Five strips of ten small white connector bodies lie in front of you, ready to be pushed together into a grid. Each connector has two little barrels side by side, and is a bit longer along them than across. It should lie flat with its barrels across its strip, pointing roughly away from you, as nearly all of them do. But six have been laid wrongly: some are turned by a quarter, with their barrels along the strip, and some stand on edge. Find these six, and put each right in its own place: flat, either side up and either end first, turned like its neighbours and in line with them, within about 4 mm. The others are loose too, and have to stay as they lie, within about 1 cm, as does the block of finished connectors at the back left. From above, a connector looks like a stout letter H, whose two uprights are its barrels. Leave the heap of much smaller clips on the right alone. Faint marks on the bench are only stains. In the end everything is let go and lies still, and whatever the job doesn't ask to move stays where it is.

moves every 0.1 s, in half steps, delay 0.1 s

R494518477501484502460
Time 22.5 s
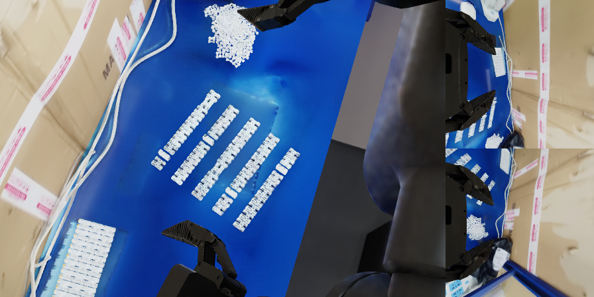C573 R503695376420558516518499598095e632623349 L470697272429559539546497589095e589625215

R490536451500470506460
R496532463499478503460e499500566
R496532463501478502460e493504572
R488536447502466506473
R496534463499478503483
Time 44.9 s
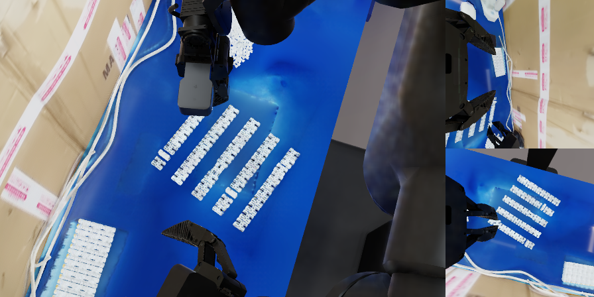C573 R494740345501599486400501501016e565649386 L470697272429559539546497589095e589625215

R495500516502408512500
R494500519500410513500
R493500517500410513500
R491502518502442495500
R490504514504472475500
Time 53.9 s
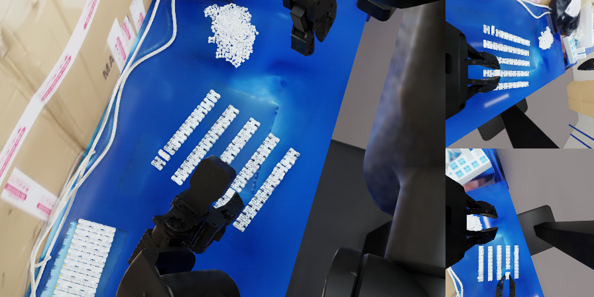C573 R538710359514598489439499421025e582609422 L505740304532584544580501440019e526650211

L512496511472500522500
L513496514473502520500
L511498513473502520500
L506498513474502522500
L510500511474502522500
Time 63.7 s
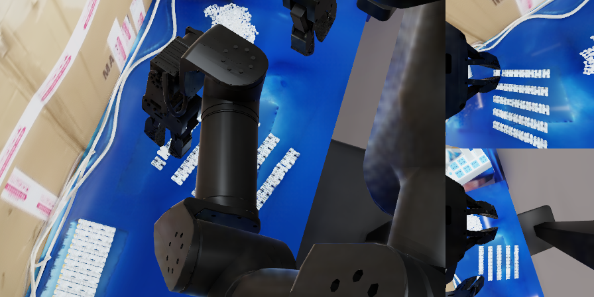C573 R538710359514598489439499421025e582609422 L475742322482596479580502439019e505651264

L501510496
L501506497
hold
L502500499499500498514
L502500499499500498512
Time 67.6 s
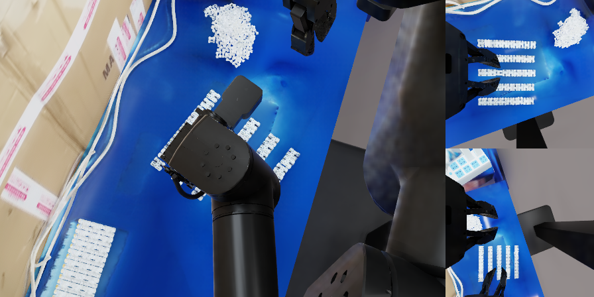C573 R538710359514598489439499421025e582609422 L499745314509599513580501440027e511654231

L502500499500500500486
L500500500500500500494
hold
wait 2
L500488500500500500506
L500476500
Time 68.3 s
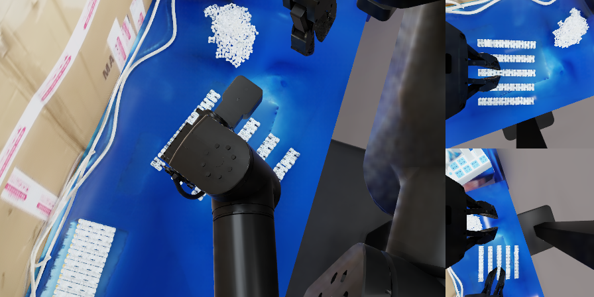C573 R538710359514598489439499421025e582609422 L499744314510599513580501440016e511654231

L499476503487510500500
L500484500474520498500
L494490508491554503500
L489496506508584504500
L489500491510592503500
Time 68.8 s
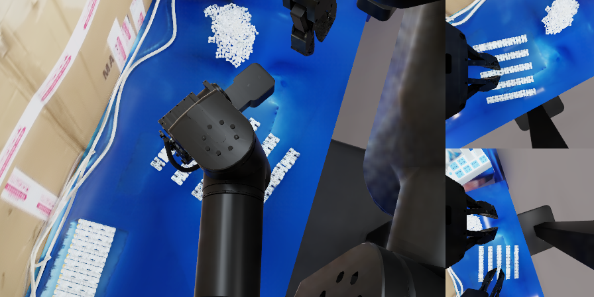C573 R538710359514598489439499421025e582609422 L500740315512599502558495419016e503652236

L488498496510592505500
L488500496510592505500
L488502496510592505500
L484500495510592505500
L486500496510592505500
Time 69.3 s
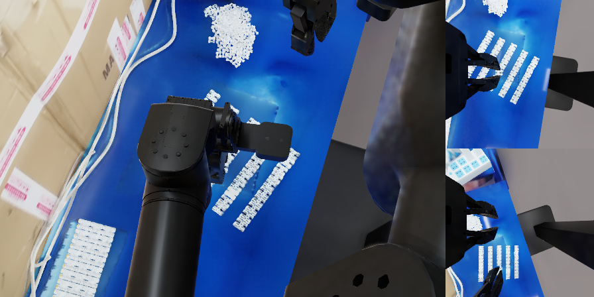C573 R538710359514598489439499421025e582609422 L500740314513599503467507406016e486642238

L485502499494562500500e470478567
L489506498473532496500e491494592
L496504508484512497500
L494502506
L496504495
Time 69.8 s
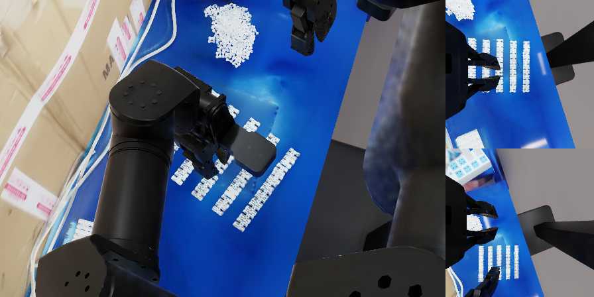C573 R538710359514598489439499421025e582609422 L498741315514599491440501420016e481637250

L497502497
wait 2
L499506498
L498510501
L501510502
L503508501
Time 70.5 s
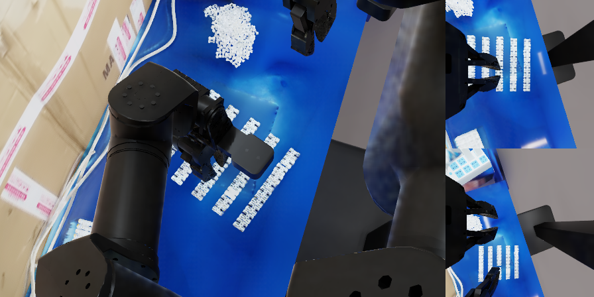C573 R538710359514598489439499421025e582609422 L497742314514599491440501420016e481637251

L503504501500500500514
L503502501500500500510
L503500501500500500507
hold
hold
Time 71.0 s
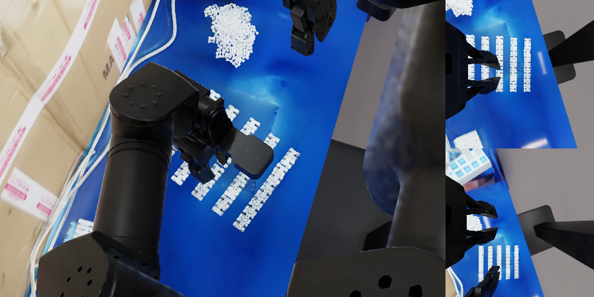C573 R538710359514598489439499421025e582609422 L497743314514599491440501420024e481637250

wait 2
L503486501
L503474501
L485448474
L467426446
L452424428
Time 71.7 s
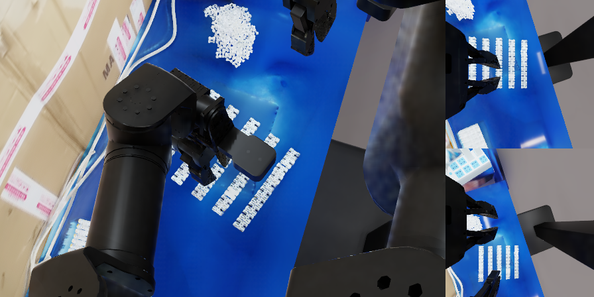C573 R538710359514598489439499421025e582609422 L495734308514598490440500420024e479634243

L454426427
L455428423
L455428424
L463432441
L469436460e502470449
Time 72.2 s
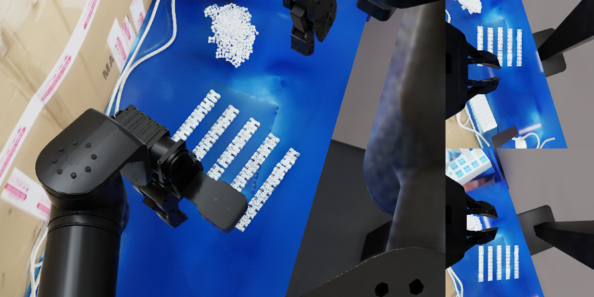C573 R538710359514598489439499421025e582609422 L486716289514598490440501420024e474625223

L483462482e504488473
L495488498
hold
hold
hold
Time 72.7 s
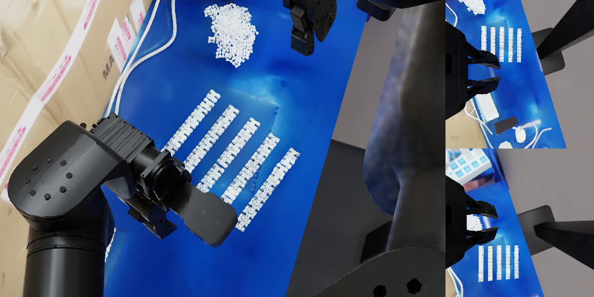C573 R538710359514598489439499421025e582609422 L484711286514599491440501420024e474622218

hold
hold
hold
hold
hold
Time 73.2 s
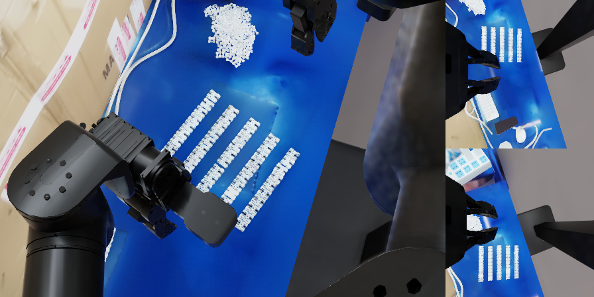C573 R538710359514598489439499421025e582609422 L484711286514599491440501420024e474622218

hold
hold
hold
hold
hold
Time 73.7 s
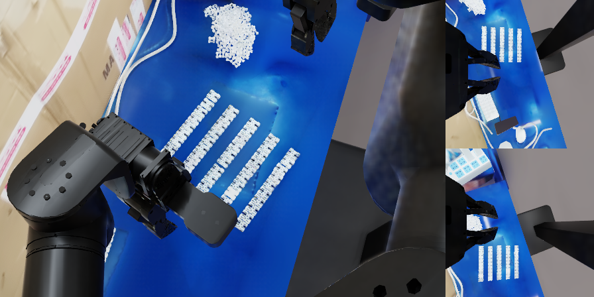C573 R538710359514598489439499421025e582609422 L484711286514599491440501420024e474622218

done
